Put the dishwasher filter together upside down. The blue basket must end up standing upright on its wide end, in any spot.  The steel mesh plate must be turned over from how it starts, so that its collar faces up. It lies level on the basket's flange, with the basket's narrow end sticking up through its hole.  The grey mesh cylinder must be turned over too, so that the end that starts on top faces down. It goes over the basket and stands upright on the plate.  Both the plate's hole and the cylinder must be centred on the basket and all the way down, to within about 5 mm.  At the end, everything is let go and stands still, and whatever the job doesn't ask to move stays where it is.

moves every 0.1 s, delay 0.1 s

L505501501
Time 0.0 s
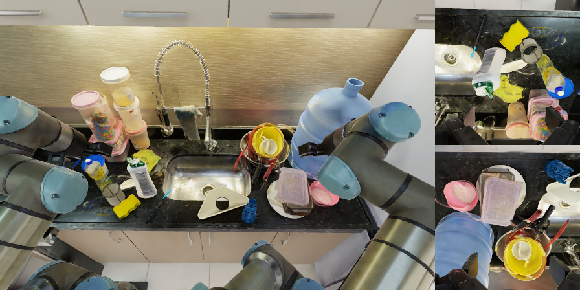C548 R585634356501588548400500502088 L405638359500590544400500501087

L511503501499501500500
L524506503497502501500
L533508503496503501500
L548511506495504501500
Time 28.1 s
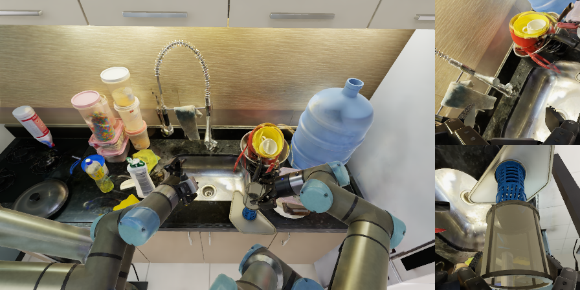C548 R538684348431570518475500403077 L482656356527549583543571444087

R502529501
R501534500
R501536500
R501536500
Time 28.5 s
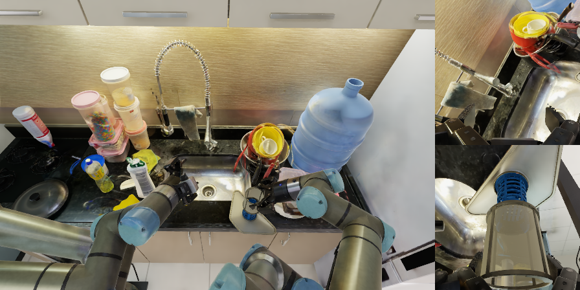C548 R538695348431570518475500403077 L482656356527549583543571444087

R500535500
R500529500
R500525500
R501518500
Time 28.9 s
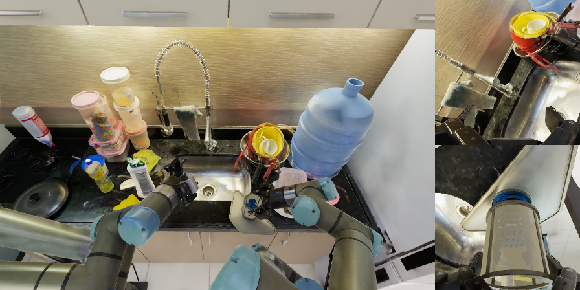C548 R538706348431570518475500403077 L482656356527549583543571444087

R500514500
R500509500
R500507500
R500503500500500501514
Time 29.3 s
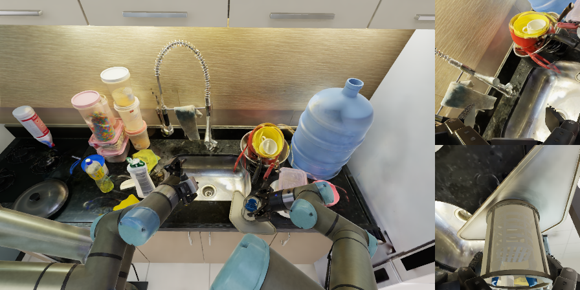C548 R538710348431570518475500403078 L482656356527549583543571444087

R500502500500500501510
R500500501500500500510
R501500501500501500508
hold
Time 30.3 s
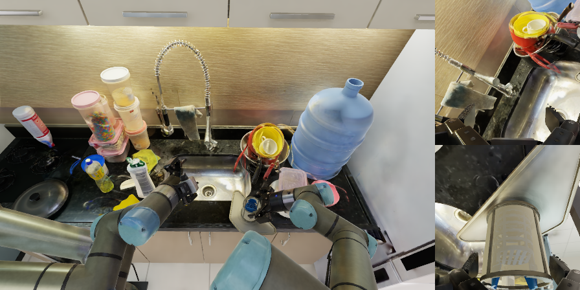C548 R539710348430569518474500403087 L482656356527549583543571444087

R513487497
R519480496
R521476495
R524469495
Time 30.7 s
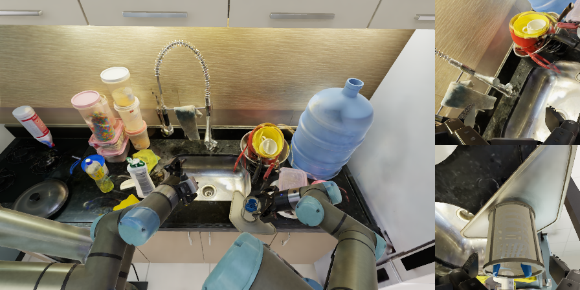C548 R544704346430569518474500403087 L482656356527549583543571444087

R525466495
R524465495
R521468495
R515476497
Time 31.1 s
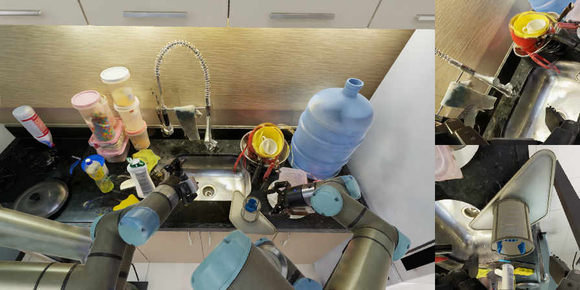C548 R552692344430569518474500403087 L482656356527549583543571444087

R511483498
R505492499
R503496499
hold
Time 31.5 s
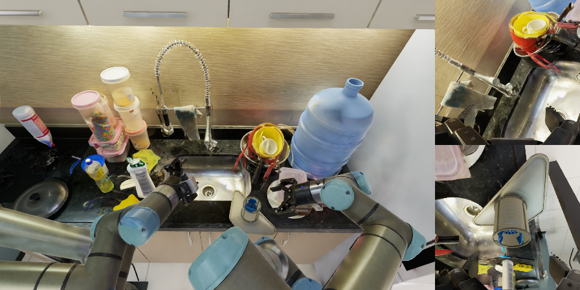C548 R554688344430569518474500403087 L482656356527549583543571444087

hold
hold
hold
hold
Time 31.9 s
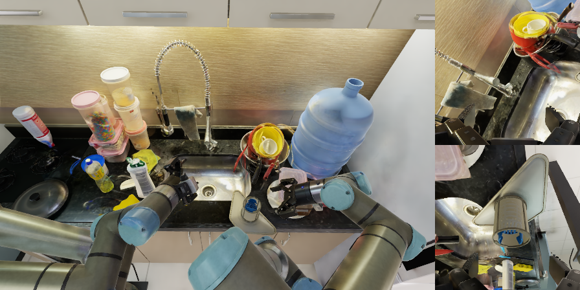C548 R555688344430569518474500403087 L482656356527549583543571444087

hold
hold
hold
hold
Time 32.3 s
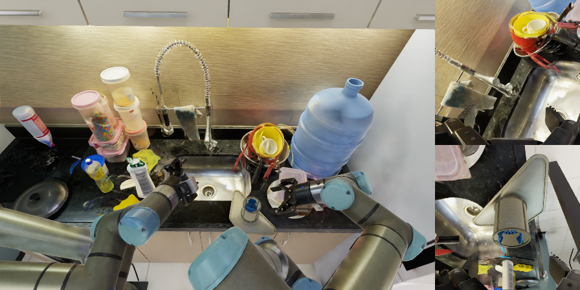C548 R555688344430569518474500403087 L482656356527549583543571444087

hold
hold
hold
hold
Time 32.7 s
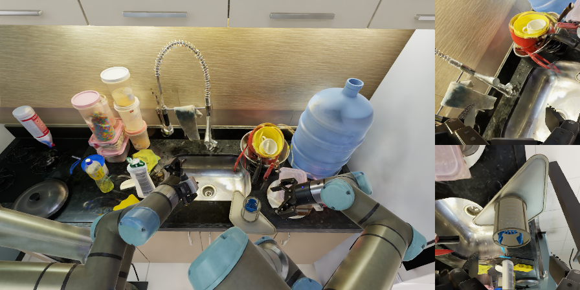C548 R555688344430569518474500403087 L482656356527549583543571444087

done
